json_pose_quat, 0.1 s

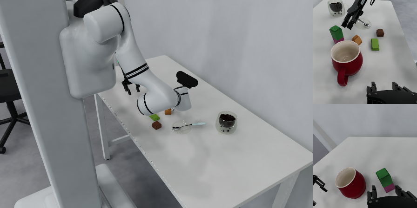R 381 -61 77, 48 66 -58, 56 -74 -38, 49. L 262 162 56, 1 -58 -82, -100 -1 0, 45. Camera -294 -915 780, 45 70 -56, 84 -55 0
{"right": {"position": [0.381, -0.061, 0.077], "rotation": [0.302, -0.864, -0.202, -0.347], "gripper": 0.049}, "left": {"position": [0.262, 0.162, 0.056], "rotation": [0.213, 0.678, -0.670, 0.215], "gripper": 0.045}}

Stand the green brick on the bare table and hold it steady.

{"right": {"position": [0.388, -0.064, 0.080], "rotation": [0.242, -0.815, -0.344, -0.399], "gripper": 0.050}, "left": {"rotation": [0.214, 0.678, -0.670, 0.214], "gripper": 0.046}}
